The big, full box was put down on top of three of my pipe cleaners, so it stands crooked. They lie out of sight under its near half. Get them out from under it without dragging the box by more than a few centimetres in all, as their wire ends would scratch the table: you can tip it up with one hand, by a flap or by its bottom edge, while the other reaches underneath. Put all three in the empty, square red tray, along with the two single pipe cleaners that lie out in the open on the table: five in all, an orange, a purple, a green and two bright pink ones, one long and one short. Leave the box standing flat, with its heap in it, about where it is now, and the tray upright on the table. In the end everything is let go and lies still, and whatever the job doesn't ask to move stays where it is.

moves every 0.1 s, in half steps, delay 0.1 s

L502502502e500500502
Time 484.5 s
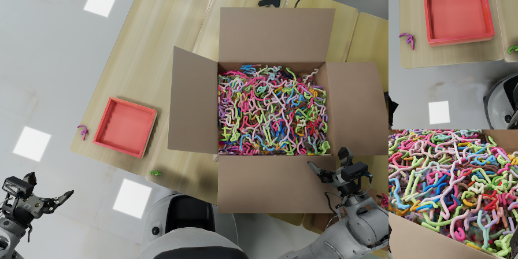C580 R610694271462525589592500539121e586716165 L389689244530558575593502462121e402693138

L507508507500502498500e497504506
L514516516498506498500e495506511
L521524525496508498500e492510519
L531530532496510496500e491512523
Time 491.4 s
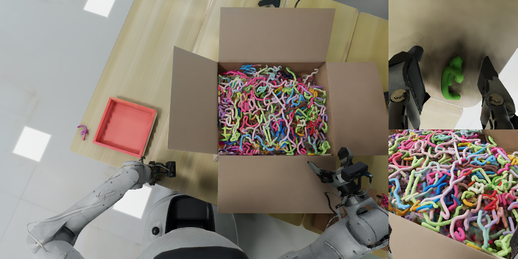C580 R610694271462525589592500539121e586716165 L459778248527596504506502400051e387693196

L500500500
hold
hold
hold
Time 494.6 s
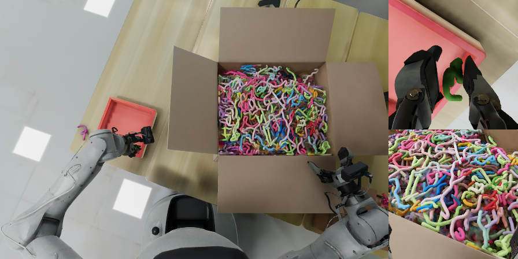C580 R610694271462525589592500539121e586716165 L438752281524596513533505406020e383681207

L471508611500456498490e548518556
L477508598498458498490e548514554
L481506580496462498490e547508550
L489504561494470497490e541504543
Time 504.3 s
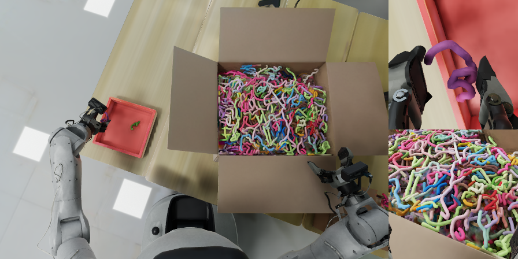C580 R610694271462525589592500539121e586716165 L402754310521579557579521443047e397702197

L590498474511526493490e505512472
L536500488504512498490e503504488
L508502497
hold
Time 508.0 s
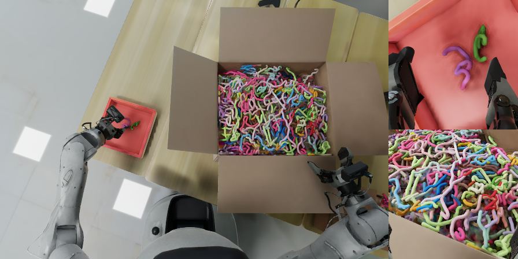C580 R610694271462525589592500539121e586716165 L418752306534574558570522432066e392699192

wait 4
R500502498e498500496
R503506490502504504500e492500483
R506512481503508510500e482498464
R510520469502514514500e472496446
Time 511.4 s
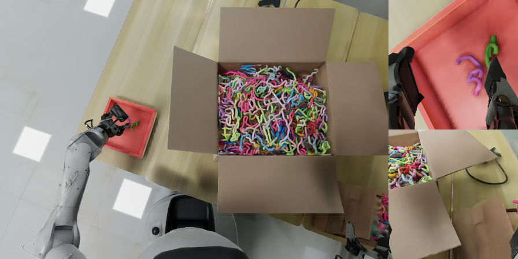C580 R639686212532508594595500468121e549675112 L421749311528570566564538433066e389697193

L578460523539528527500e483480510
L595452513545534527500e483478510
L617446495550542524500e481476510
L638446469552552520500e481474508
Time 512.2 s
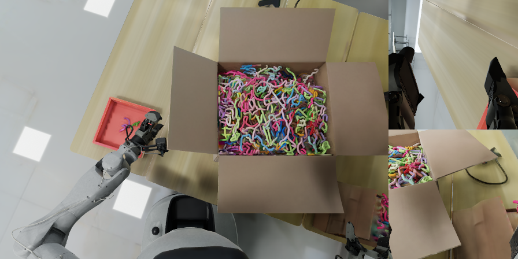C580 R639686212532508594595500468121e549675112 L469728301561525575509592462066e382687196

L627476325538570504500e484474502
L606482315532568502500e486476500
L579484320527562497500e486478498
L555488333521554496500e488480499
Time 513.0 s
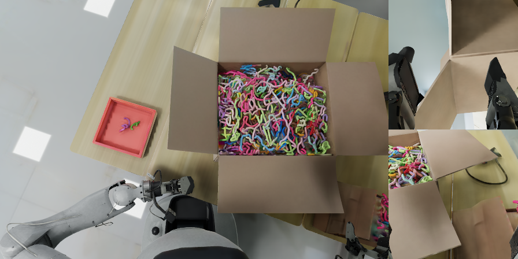C580 R639686212532508594595500468121e549675112 L500721239599505514495600500066e377679195

L500496496
hold
hold
hold
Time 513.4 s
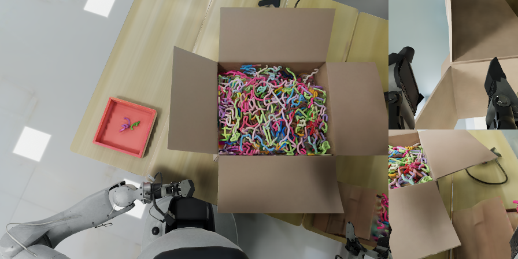C580 R639686212532508594595500468121e549675112 L501721237599505512495600501066e377679196

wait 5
L511502507
L521502514
L524500517
L524500517
L526502519
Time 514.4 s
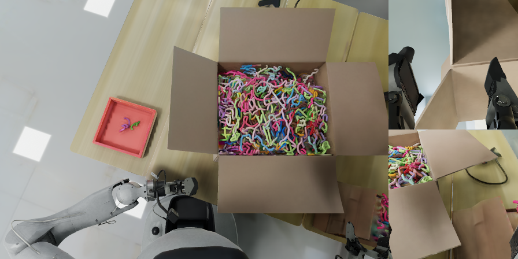C580 R639686212532508594595500468121e549675112 L504721239599505511495600500066e379682198

L526502519
L524500519
L522500517
L525500513
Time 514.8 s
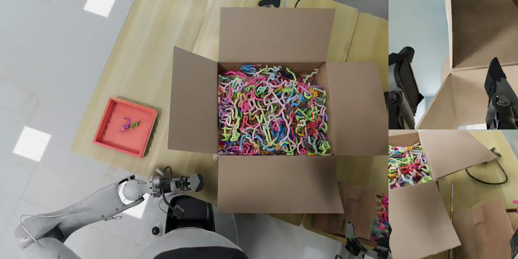C580 R639686212532508594595500468121e549675112 L509721243599505511495600501066e382685200

L527502511500498500500
L529502509
L529502507
L529502507
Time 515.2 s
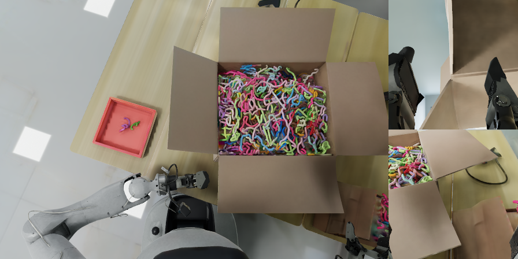C580 R639686212532508594595500468121e549675112 L515721245599505512495600500066e386689203

L529502507
L529502507
L518502504
L518502502500500500484
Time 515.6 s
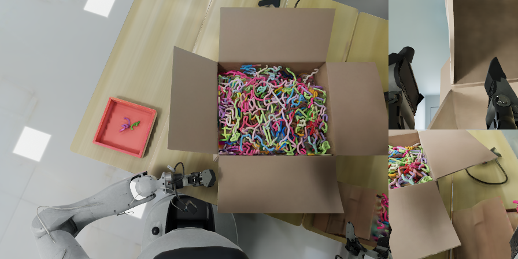C580 R639686212532508594595500468121e549675112 L520721246599504512496600500066e390692205

L524504503500500500484
L530502503500500500490
L530504503
L530504503
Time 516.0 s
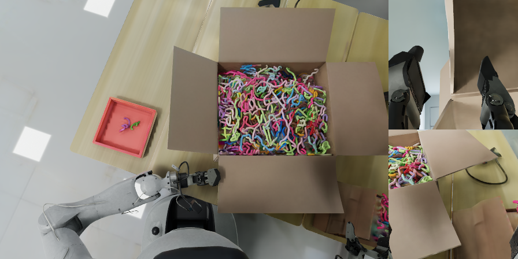C580 R639686212532508594595500468121e549675112 L525722247599505513495600500051e393694207

L520504502
L520502502500500500484
L526504503500500500484
L532502502500500500490
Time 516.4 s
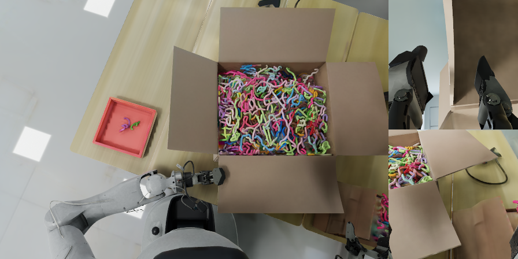C580 R639686212532508594595500468121e549675112 L529722248599504513496600500041e397696209

L530504503
L526502501
L514502502500500500465
L504502498500500500465
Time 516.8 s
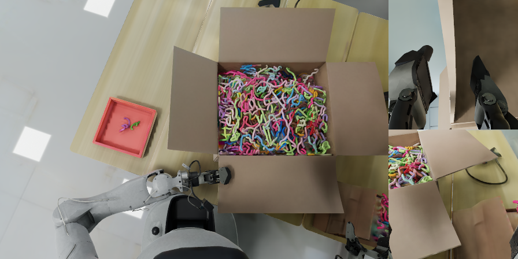C580 R639686212532508594595500468121e549675112 L535722248599504513496600500028e401698211

L500502500500500500479
L500502500500500500493
L500502498500500500494
L500502498500500500494
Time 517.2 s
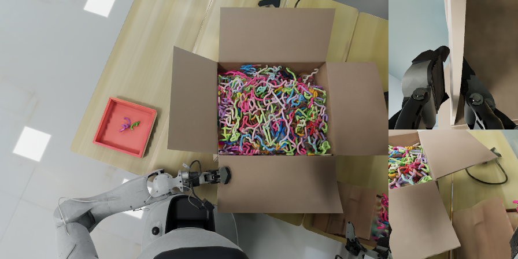C580 R639686212532508594595500468121e549675112 L535722249599504513496600500007e401698211

L502492504
L501484508496502500494
L500470514494500499494
L500460520494500499494
L499448528492498499494
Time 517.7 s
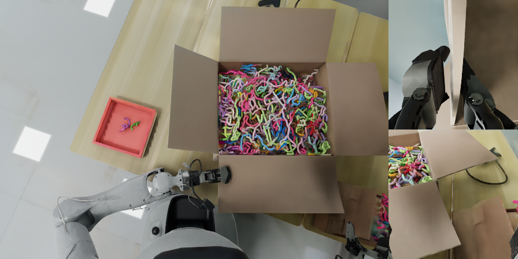C580 R639686212532508594595500468121e549675112 L535720249599506512495600495007e401697212

L500436534492498497494
L499426540493498495495
L499426542491498495495
L501424546491498495495
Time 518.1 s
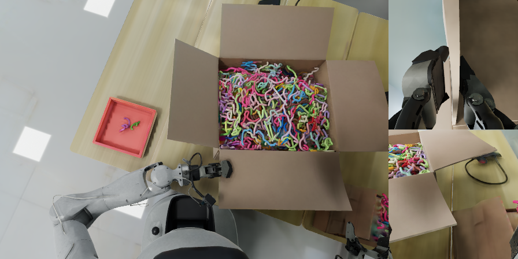C580 R639686212532508594595500468121e549675112 L535711255599508511494599486007e400695215

L501424548490500497494
L500422552488500497494
L502420555488498497494
L502422557488498497494
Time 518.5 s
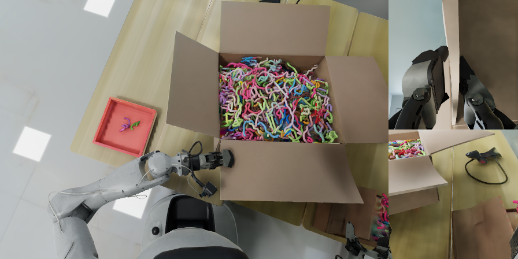C580 R639686212532508594595500468121e549675112 L534699263599509510494596474007e401692220

L501424561489498495494
L501426563489498495494
L501428563488498497494
L499432562488498497494
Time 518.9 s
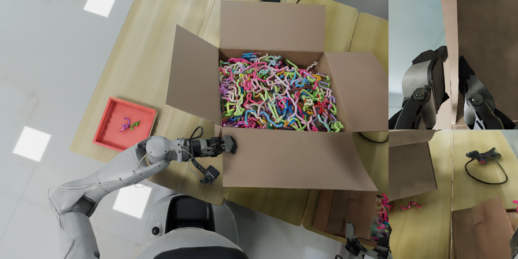C580 R639686212532508594595500468121e549675112 L535687274599509509495593463007e405688226

L499434562488498497494
L499440560488498497494
L499444558490498497494
L500450556490498497494
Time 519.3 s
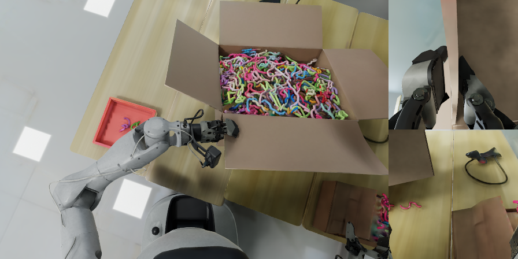C580 R639686212532508594595500468121e549675112 L534677285599510508495588453007e409684233

L500452552490498499494
L499458546492498499494
L499464542494498497494
L498470534
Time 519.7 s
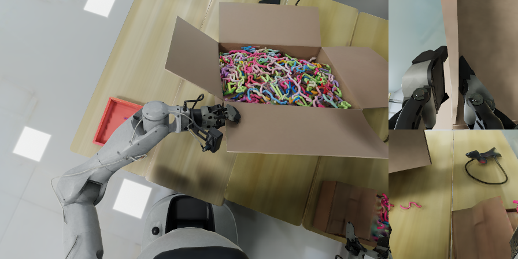C580 R639686212532508594595500468121e549675112 L534671294599511508495584446007e414679238

L499474526496498498494
L500482516
L499486510
L500488504
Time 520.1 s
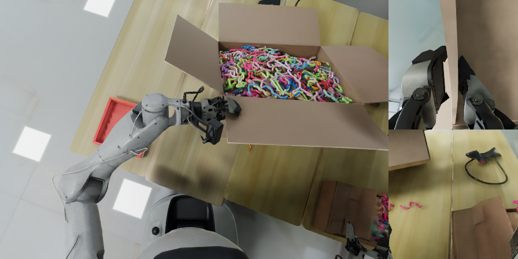C580 R639686212532508594595500468121e549675112 L534668298599511508496582444007e416677239

L500490504
L500490504
L500490504
L500490502
L500492502
L500492502
L500492500
L500494500
L500494500
L500478522496502498494
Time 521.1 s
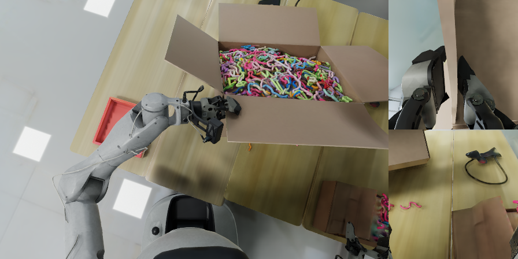C580 R639686212532508594595500468121e549675112 L534668298599510509496583444007e416677240

L499460546490502497494
L500466536492500499494
L502480516
L503490506496502500494
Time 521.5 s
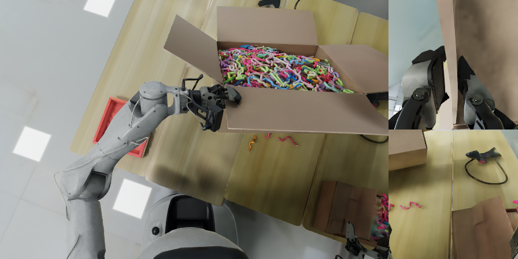C580 R639686212532508594595500468121e549675112 L534663306599510509497580440007e420673243

L504492504e499478508
L502494502e497476508
L502496502
L502496504496502500494
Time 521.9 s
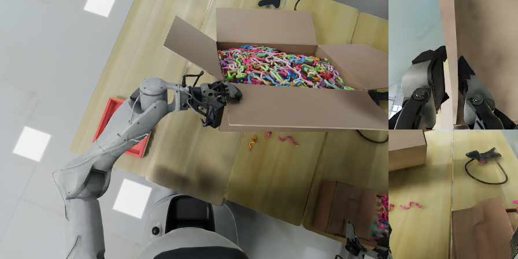C580 R639686212532508594595500468121e549675112 L534662307599510508497579439007e420670244

L502496504
L502496502
L502496500
L502496500496502500494e497482506
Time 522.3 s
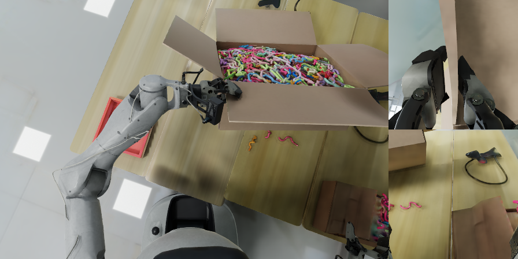C580 R639686212532508594595500468121e549675112 L534661309599510508497579438007e421668245

L502496502e497480506
L502496504
L502496504
L502496502
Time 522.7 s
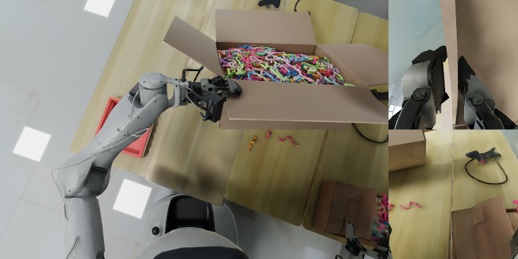C580 R639686212532508594595500468121e549675112 L534660310599510508497578437007e421666246

hold
hold
L502500496
L502500496
L502500496
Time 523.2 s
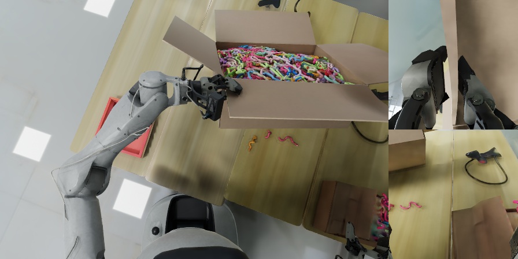C580 R639686212532508594595500468121e549675112 L534660311599510508497578437007e421665246

hold
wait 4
R500504504e504504500
R498520516502496504500e516516504
R494542538505490511500e529532509
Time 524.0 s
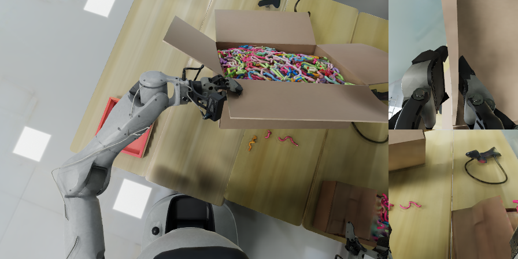C580 R639687212532508594595501468121e550676112 L534660310599510507496578437007e422665246

R487564557506486517500e545548515
R477578580506480519500e556560524
R462590604506472521500e566570536
R443596626505466523500e577576549
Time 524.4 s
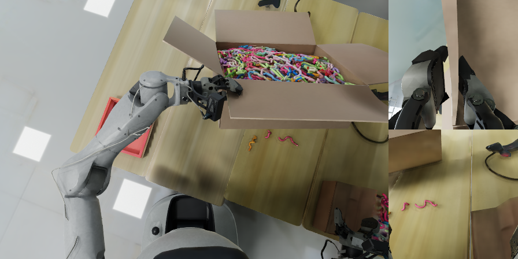C580 R635700225520508598597512479121e559685116 L534660310599510507496578437007e422665246

R421598644502462520500e583576564
R400596656498456514500e588572576
R381592658493450509500e594566591
R370588650488446501500e597556604
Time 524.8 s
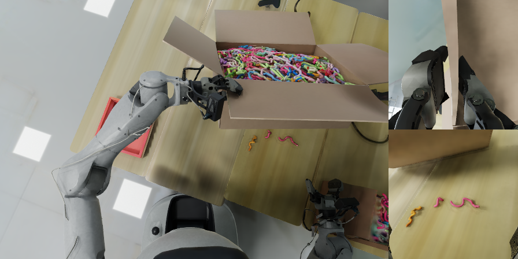C580 R618722253491510599597525506121e575699129 L534660310599510507496578437007e422665246

R370584638487444492500e598542612
R380582617482444484500e595526618
R401584593479448473500e591508617
R433584573478452463500e586490612
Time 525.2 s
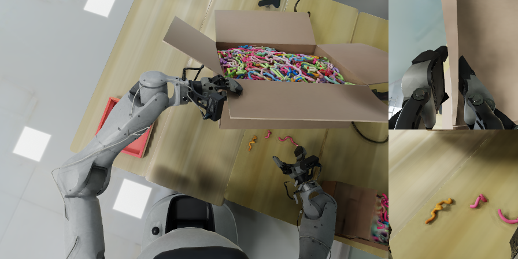C580 R592740279456524586589522540121e594706150 L534660310599510507496578437007e422665246

R470586551475458457500e580476608
R512580536475464453500e574464597
R548572522475472451500e565454586
R581560511477480451500e556450571
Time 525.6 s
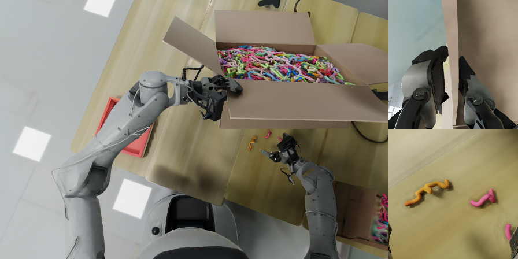C580 R587759287445553565579506562121e609702170 L534660310599510507496578437007e422665246

R600544503479484453500e548450558
R605530498481490458500e539452547
R597516497486494466500e530458534
R579510497491498475500e522468523
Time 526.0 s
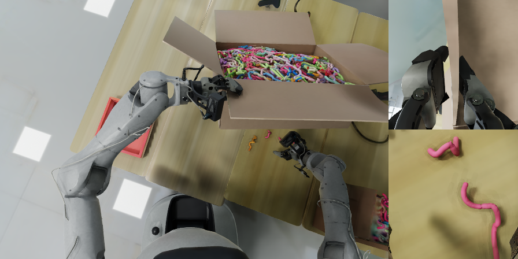C580 R606768287459576550571492570121e618693181 L534660310599510507496578437007e422665246

R553504498494500485500e513480514
R522500499497500494500e505492507
R508500499
R502500500
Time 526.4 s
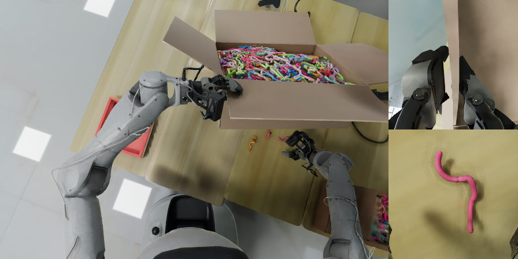C580 R614769287466582547570489570121e620689184 L534660310599510507496578437007e422665246

hold
hold
R506500505500500498460
R509502507500500498460
R509502509500500500460
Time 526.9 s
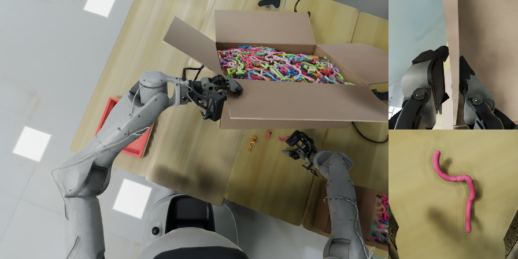C580 R615769287467582547570488570100e620689184 L534660310599510507496578437007e422665246

R507502511500500502460e506488517
R507502513500500500472e508486519
R515500510500500498486
R513498512
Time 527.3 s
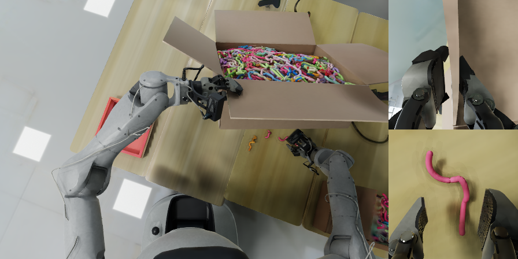C580 R616769289467582547570489571052e620688187 L534660310599510507496578437007e422665246

R509502511
R507502511
R507502511e504488517
R503504508e506486515
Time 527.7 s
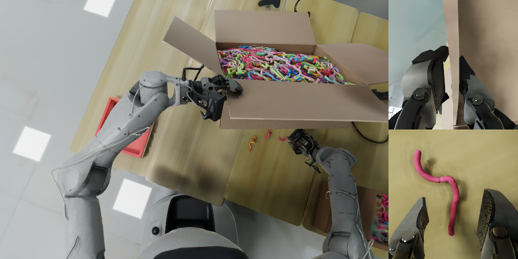C580 R618770291466582547570488570050e620688189 L534660310599510507496578437007e422665246

R504508504
R499510506
R495512506
R493512505
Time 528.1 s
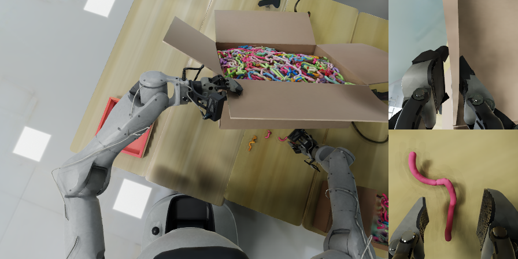C580 R618771292467582547570488570050e620688192 L534660310599510507496578437007e422665246

R495512506
R495510506e501492512
R495510506e503490512
R502510502
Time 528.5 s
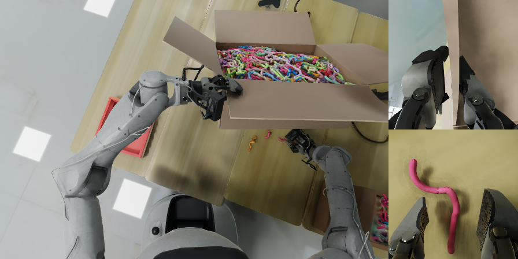C580 R616774293466582547570489570050e619688193 L534660310599510507496578437007e422665246

R502506504
R500506504
R500508502
R502508500
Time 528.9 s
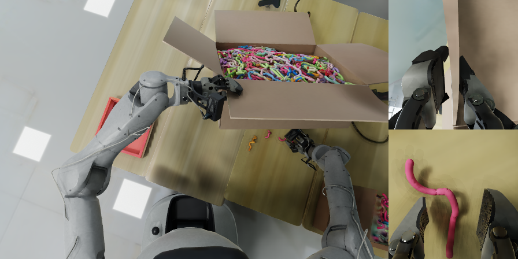C580 R617775293467582547570488570050e619688194 L534660310599510507496578437007e422665246

R502508500
R502508502e503492510
R500500500
R500500500500500500500
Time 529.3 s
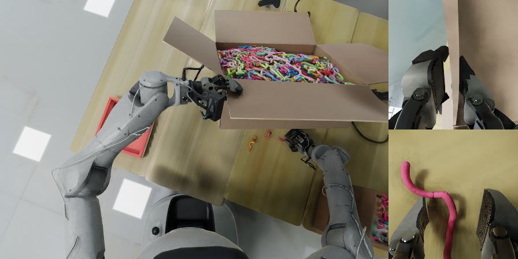C580 R617776294466581548570488570050e619688195 L534660310599510507496578437007e422665246

hold
hold
R500500500500500500488
R500500500500500500488
